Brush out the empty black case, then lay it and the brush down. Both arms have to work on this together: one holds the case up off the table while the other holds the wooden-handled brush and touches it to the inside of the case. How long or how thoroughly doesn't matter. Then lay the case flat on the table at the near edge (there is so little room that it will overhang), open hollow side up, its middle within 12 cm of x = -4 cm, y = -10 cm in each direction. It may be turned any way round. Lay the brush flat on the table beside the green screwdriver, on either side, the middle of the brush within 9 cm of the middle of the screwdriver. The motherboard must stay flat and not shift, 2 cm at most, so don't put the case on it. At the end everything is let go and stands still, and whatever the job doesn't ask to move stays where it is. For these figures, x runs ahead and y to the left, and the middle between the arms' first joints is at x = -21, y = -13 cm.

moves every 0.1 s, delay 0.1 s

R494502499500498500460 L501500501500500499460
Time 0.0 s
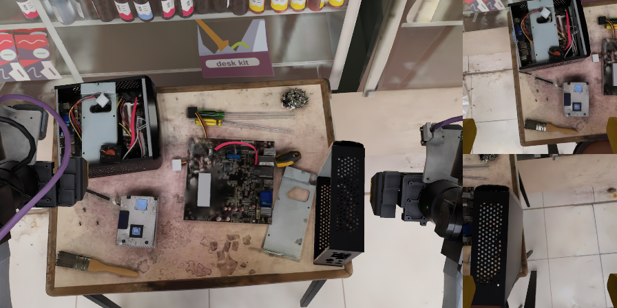C571 R568692306501590544600500497093 L432690312501587549600501496093

R488504499501496500460 L502499503501500499460
R475508497501492501460 L504499506502500497466
R463508495503488501472 L506498510503500495486
R468502494505490501481 L506498510503499495493
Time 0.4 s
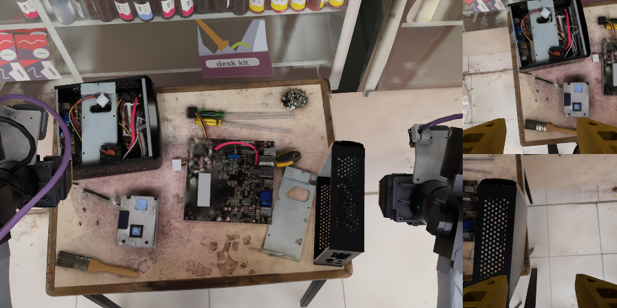C571 R562696305497591542600501505031 L432690312501587549600501496041

R467501494506490502495 L508497513503500494500
R465503495506490502500 L509496514504500493500
R458507494505487503500 L510495515505500492500
R456508494505486503500 L512492516506500491500
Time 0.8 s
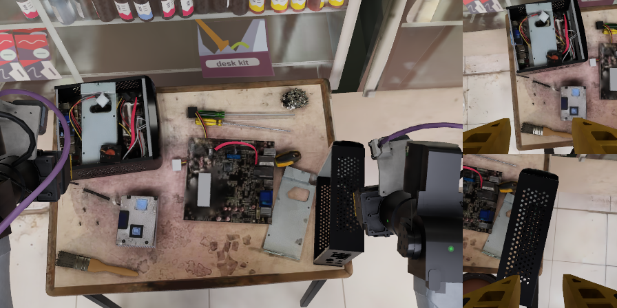C571 R551699303490590543598501520026 L433690315504586550600497497041

R457507495505487503500 L513491516506501491500
R456506495506487504500 L513492517506501491500
R457506495506487504500 L514491517506501491500
R458506495506488504500 L514489517507501491500
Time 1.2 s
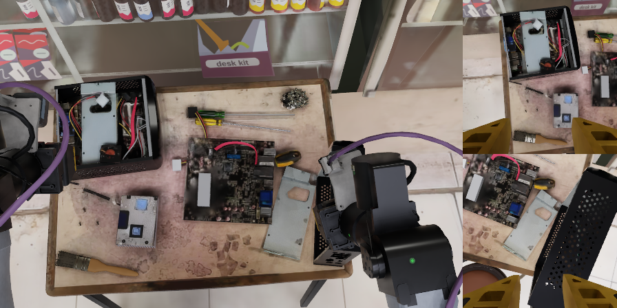C571 R536704300481589542593503537026 L435690318508585553600492498041

R458506496506488504500 L515488517507502490500
R457506496506488504500 L514488517507502490500
R457506497506488504500 L515488517507502490500
R457505497506488504500 L514486517507502491500
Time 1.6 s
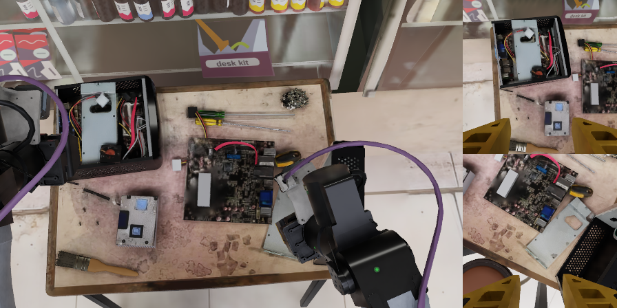C571 R522709297471587539585504553026 L437690321514582555599485498041

R457505498506488504500 L515486517507502491500
R457507498506488504500 L515485517507502491500
R457510499505488504500 L515484517508502491500
R456512500504488503500 L515483517508502491500
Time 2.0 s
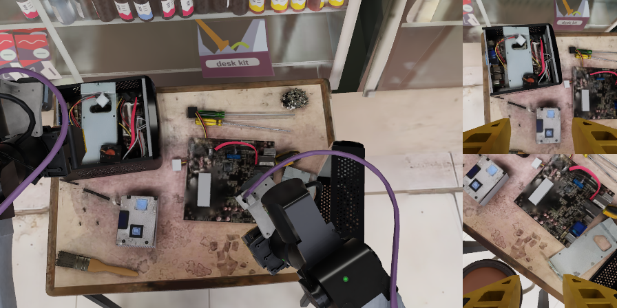C571 R509712294462585537575505567026 L439689324518580557598480497041

R455511500504488503500 L515482517508503490500
R453510499504487504500 L516483517508503490500
R453510498504486504500 L516483517508503490500
R453510497504486504500 L516482516508503491500
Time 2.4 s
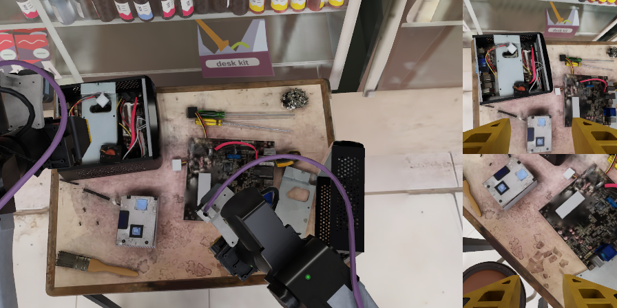C571 R495716292456584532564504577026 L441688327523577560596474496041

R452511497505485504500 L516483516507503491500
R465507498504488503500 L513485513506503492500
R465507497504487504500 L513484513506503492500
R462507495504486504500 L513483513507503492500
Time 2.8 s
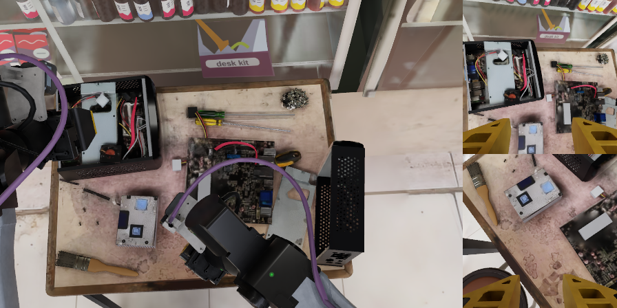C571 R484720291451582529555503583026 L443687330528574561595469495041

R453510492503483504500 L514481514507503491500
R450515491503482504500 L515481515507504491500
R451515492503483505500 L516481515507504490500
R453510494504485506500 L517481514507504491500
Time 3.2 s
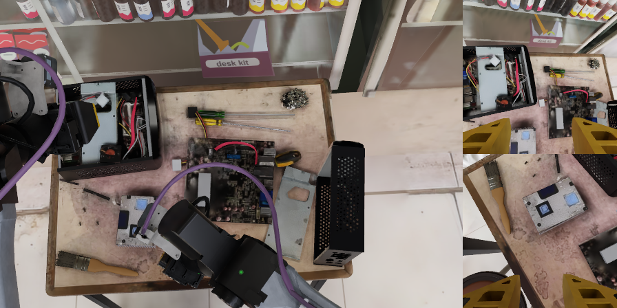C571 R473728289448582522543503590026 L445685333532571562593464493041

R454512494504487506500 L517481513507504490500
R455516494504488506500 L517480514508504490500
R458517495503489506500 L516480514508504490500
R459519495503490506500 L516481514507505490500
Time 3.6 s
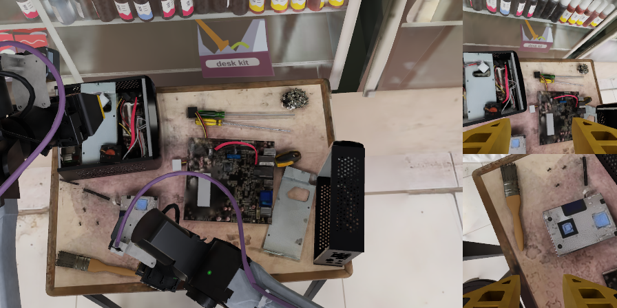C571 R462736286445582518534502594026 L448684335537567564590458491041

R460520495503491506500 L516482513506505491500
R462520494503492506500 L516482512506505491500
R470512495502493505500 L514482510506504493500
R474509496502494505500 L513481508507504493500
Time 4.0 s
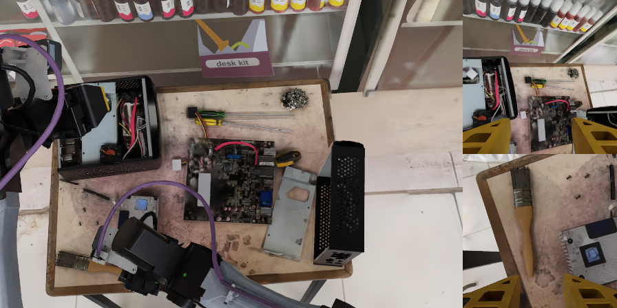C571 R454744285443581516528501596026 L450683338542564564588453489041

R477507497502494505500 L512482508506504494500
R476508496502494504500 L512483508506504494500
R478508495501494504500 L511484508505504494500
R480505495501494504500 L511484507505504494500
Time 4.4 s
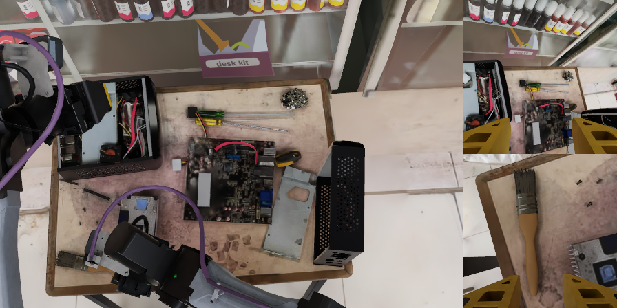C571 R450749284442580515526501596026 L451682339545562565586450488041

R481501496501495504500 L510484506505504495500
R481499496502495504500 L510484506506504496500
R481500495501495504500 L510484506506504496500
R481501496501495504500 L510484506506504496500
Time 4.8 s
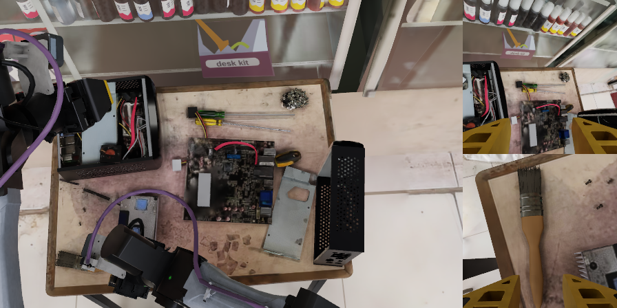C571 R448751284442580514525501597026 L452681339546560565585449487041

R482500497501495504500 L509485506505504496500
R483497498501496504500 L509486505505503496500
R484494497501496504500 L508487505504503496500
R485492497501496504500 L508487504505503496500
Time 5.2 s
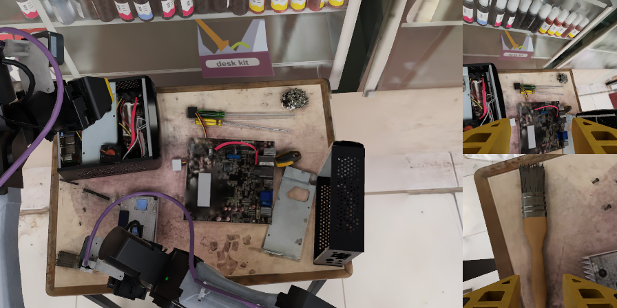C571 R447753284441580514524501597026 L452681340547560565585448487041

R486492497501496504500 L508487503504503497500
R487493497501496503500 L508487503504503497500
R487493497501496503500 L508488503504503497500
R487493498501496503500 L507488503504503497500
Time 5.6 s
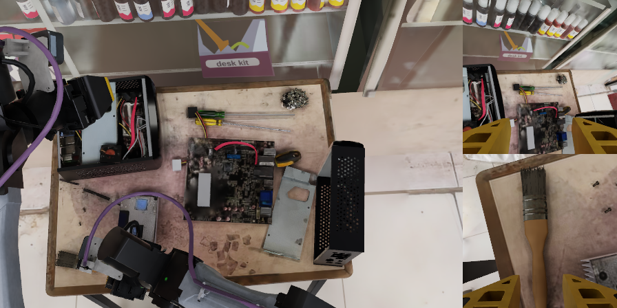C571 R447753284441580514524501597026 L452680340547559565584448486041

R488494497501496503500 L507488503504503497500
R488495497501496503500 L507488503504503497500
R488495497501496503500 L507488503504503497500
R488495497501496503500 L507488503504503497500
R488495497501496503500 L507489503504503498500
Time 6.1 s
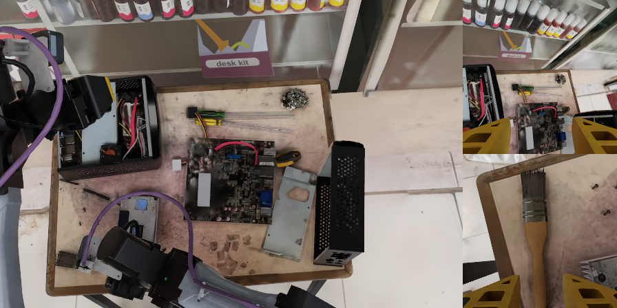C571 R447752284441579514524500597026 L453680340548558566584447485041

R489495497501496503500 L505491503503502499500
R490495497500497503500 L503495502
R493497498 L501498501
R495498499
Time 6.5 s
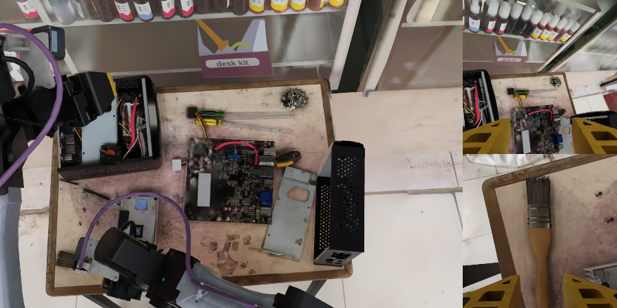C571 R445752283439578513522500598026 L454678341550556566583447483041

R495498499
R496498499
R496498500
R496498499
R496498500
R496498500
R496498499
R496498500
R496498500
R495501500
R494503501
R493510502500498501500
R493513502
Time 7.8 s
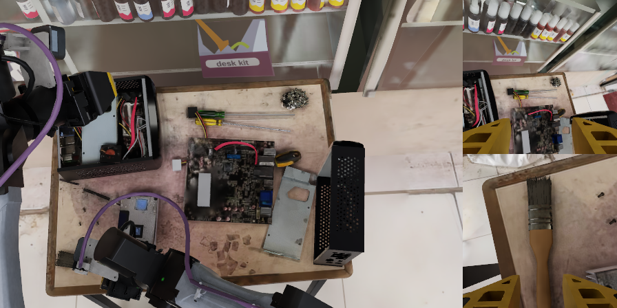C571 R444753283439578513521501598026 L454677341550556566583447483041

R493513502
R494510502501498501500
R495508502
R496508502
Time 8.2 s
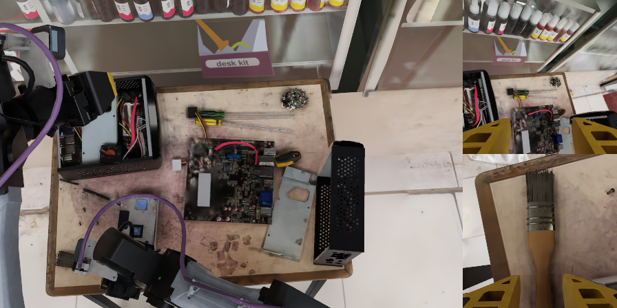C571 R443757284439578512520500598026 L454677341550556566583447483041

R497509501
R498509501
R499509500
R500511499
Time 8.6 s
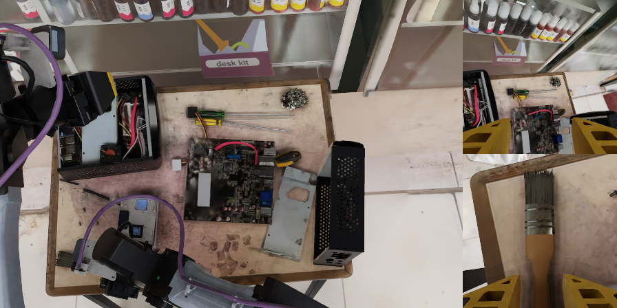C571 R442759284438578513520500598026 L454677341550556566583447483041

R501510499
R503508499
R504507498
R504507498
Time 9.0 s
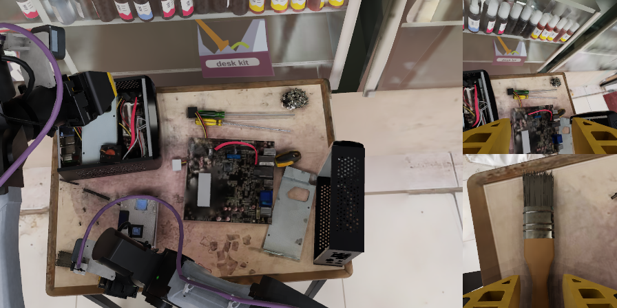C571 R441760285438577513520499598026 L454677341550556566583447483041

R504507498
R504507498
R504507497
R504507497
R504507498
R505507498
R504507498
R504507498
R504507498
R504507498
R504507498
R504507498
R504507498
R504505499
R502503500
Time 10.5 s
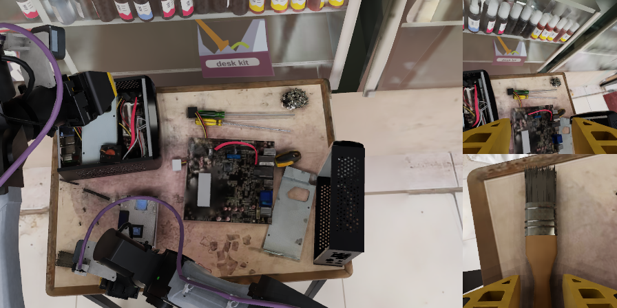C571 R442761284438578512519500598026 L454677341550556566583447483041

R501500500
hold
R501500500499499500474
R501499500499499500474
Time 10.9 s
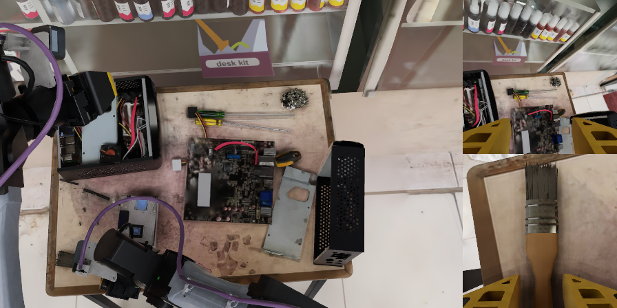C571 R442761284438578512519500598013 L454677341550556566583447483041

R502499501500500500488
R501500501500500500488
R502498501500500500488
R501497501
R501488501
R501479501
R503465504500502500490
R504450506
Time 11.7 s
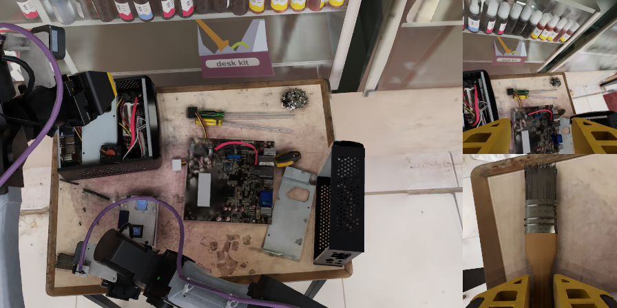C571 R442761283438578510518501598013 L454677341550556566583447483041

R504450506
R507443514500505503490
R513442521500508505490
R517446524499509504490
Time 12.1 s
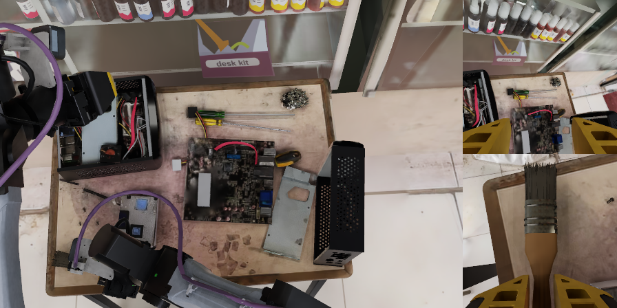C571 R443752285439579511519501598013 L454677341550556566583447483041

R522447527499511505490
R523447528498513506490
R527448529498514506490
R521455523498512506490
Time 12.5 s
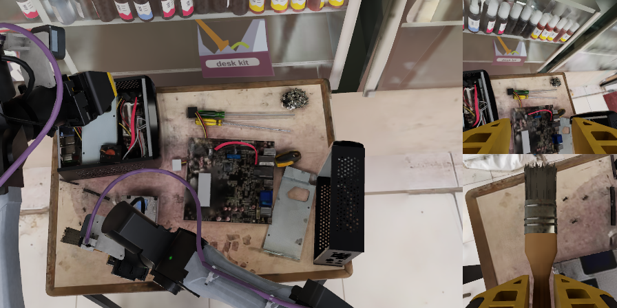C571 R450744293439578516529503596013 L454677341550556566583447483041

R522455522498513506490
R524454522498513507490
R529451525498515508490
R525453522499513508490
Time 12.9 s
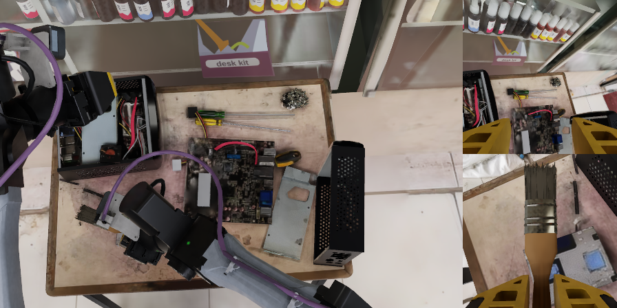C571 R457738301440577521539505592013 L454677341550556566583447483041

R527454520499513508490
R529456517498513507490
R535455519497515507490
R529459515498513507490
